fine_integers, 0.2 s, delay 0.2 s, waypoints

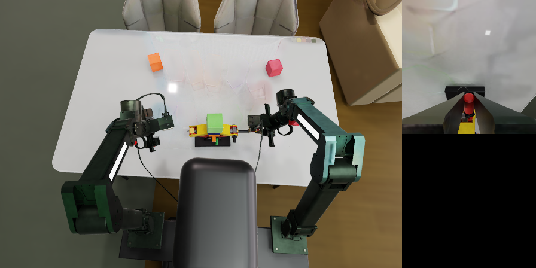R 372 -166 100, 0 42 -91, -100 -3 -1, 12. L 352 248 152, 37 -18 -91, 91 27 32, 63. Camera 46 49 949, 34 2 -94, 3 -100 -1
37173,-16599,10026,-20149,19473,4321,1247,35206,24804,15225,16743,21411,1205,6340

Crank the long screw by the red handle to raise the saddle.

40155,-16197,10657,-20185,19469,4464,0,35186,24822,15277,16738,21364,998,6354
